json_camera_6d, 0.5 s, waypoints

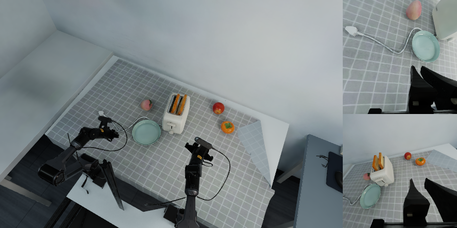R 152 153 1202, 26 -41 87, 87 48 -3, 31. L -332 114 1389, 36 9 93, 91 17 -37, 18. Camera 1367, 0 -53 -85
{"right": {"position": [0.152, 0.153, 1.202], "rotation": [0.410, -0.773, -0.485, 0.874, 0.484, -0.033], "gripper": 0.031}, "left": {"position": [-0.332, 0.114, 1.389], "rotation": [0.189, -0.982, 0.022, 0.912, 0.167, -0.375], "gripper": 0.018}}

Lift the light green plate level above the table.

{"right": {"position": [0.058, 0.007, 1.325], "rotation": [0.346, -0.857, -0.382, 0.933, 0.356, 0.048], "gripper": 0.030}, "left": {"position": [-0.280, 0.076, 1.471], "rotation": [0.122, -0.846, 0.519, 0.893, -0.135, -0.430], "gripper": 0.018}}
